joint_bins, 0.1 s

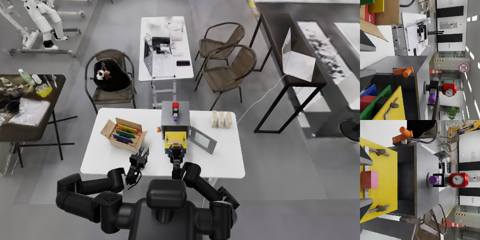R joints -19 -23 47 -127 -52 37 -68, 459 -14 219, 93 8 -36, 9 -100 0, 47. L joints -47 73 -95 -127 51 -21 51, 433 188 202, 96 -22 -17, -23 -97 -1, 26. Camera -106 -48 1380, 56 2 -83, 6 -100 2

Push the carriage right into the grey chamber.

133 117 126 121 131 121 136 100 129 121 127 129 128 133 132 42
